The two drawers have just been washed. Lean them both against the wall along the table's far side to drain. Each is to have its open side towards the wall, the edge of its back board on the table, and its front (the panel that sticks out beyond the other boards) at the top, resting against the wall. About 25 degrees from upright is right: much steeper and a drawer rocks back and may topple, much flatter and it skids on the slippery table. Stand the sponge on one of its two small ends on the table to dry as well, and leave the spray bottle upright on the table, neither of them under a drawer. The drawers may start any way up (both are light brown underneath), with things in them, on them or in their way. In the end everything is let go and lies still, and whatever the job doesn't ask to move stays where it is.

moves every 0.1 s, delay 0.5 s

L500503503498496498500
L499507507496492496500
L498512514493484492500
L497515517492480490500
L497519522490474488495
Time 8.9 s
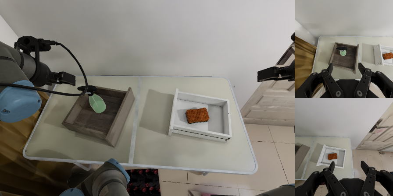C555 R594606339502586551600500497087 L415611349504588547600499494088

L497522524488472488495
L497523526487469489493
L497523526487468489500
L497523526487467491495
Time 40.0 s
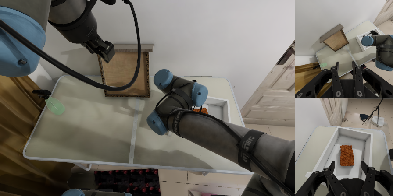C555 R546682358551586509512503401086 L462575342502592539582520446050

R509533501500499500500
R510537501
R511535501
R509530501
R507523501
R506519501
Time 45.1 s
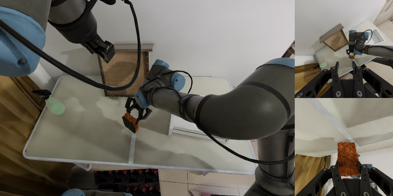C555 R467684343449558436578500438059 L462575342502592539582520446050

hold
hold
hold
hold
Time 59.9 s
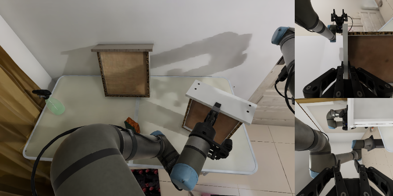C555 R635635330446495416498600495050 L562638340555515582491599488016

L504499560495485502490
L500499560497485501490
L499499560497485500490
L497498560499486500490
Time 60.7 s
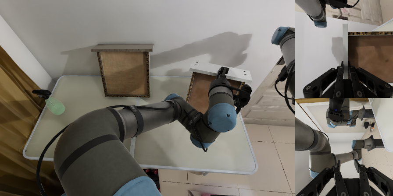C555 R635635330446495416498600495050 L570635377530537588488593465016

L496502549500493499490
L497502537500496500490
L499501528
L499499514
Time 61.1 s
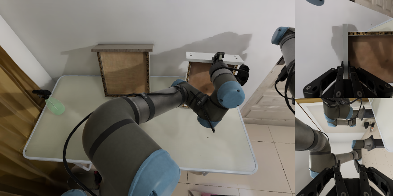C555 R635635330446495416498600495050 L569635399515538591493592462016

L500497506
L499497501
L499497501
L499497501
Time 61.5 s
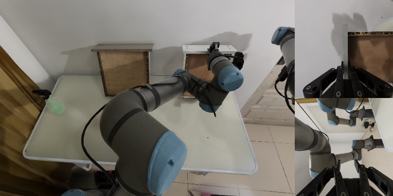C555 R635635330446495416498600495050 L568637416508538592497592462016

L499497500
L500496500
L500497500
L500497500
L499498502500499500490
L499499504
L500500506499498500490
L500501506
L500500507498499500490
L499500506
L500499504499499499535
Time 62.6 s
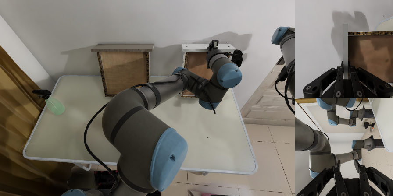C555 R635635330446495416498600495050 L568637418507539592497592461016

L499499501500499499535
L499498500500500500535
L500500499500500500523
L500500499500500500509
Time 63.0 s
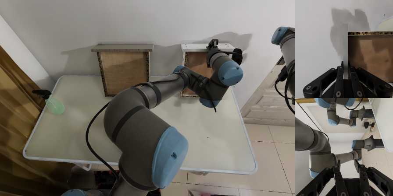C555 R635635330446495416498600495050 L568637420506540591497591460016

hold
hold
hold
L500496491
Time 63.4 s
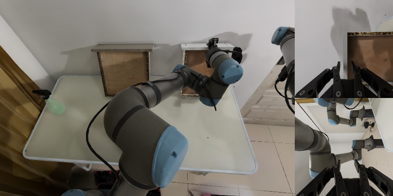C555 R635635330446495416498600495050 L568637421506541591497591459046

L499493482
L497487468
L496484460
L496482457
L496482458
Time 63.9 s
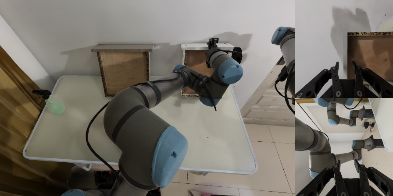C555 R635635330446495416498600495050 L568637421506541591498591459050

L497487468
L498490476
L499496489
L499498495
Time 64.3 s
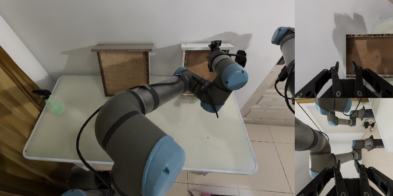C555 R635635330446495416498600495050 L567633409506541591498591459050

hold
hold
hold
hold
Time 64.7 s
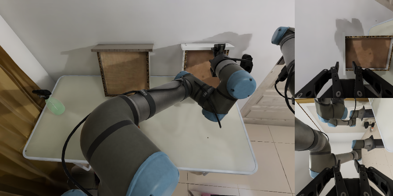C555 R635635330446495416498600495050 L566628399506541591498591460050

hold
hold
hold
hold
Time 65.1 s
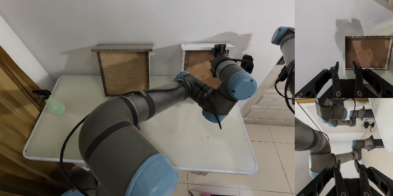C555 R635635330446495416498600495050 L566628398506541591498591459050

hold
hold
hold
hold
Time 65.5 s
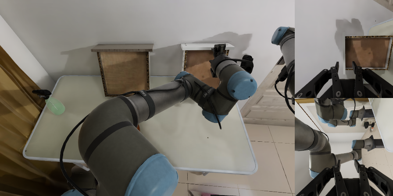C555 R635635330446495416498600495050 L566628398506541591498591459050

done
